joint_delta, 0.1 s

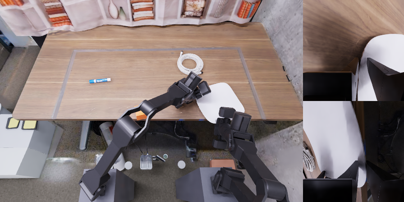R joints -13 62 15 -1 -9 86, 267 -286 25, 68 0 -73, -73 11 -68, 8. L joints -46 138 105 -15 6 -65, 413 -204 23, 39 -55 -74, 14 -76 64, 11. Camera -23 29 775, 48 -1 -88, -1 -100 0

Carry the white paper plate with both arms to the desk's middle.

R500448489497499504494 L508471456555525501494
